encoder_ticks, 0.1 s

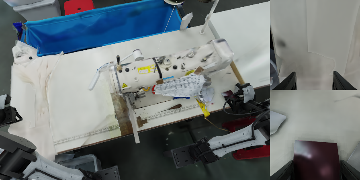R joints -76 113 57 -30 -48 -83, 201 -515 18, 73 13 -67, 17 -99 -1, 55. L joints 42 130 115 -73 3 39, 340 523 85, 6 -2 -100, 5 -100 2, 46. Camera 63 38 811, 36 -10 -93, -26 -97 0
1188,3334,2698,1712,1507,1101,55,2527,3529,3353,1217,2083,2491,46

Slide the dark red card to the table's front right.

1190,3335,2691,1713,1508,1104,49,2525,3521,3385,1198,2079,2489,46
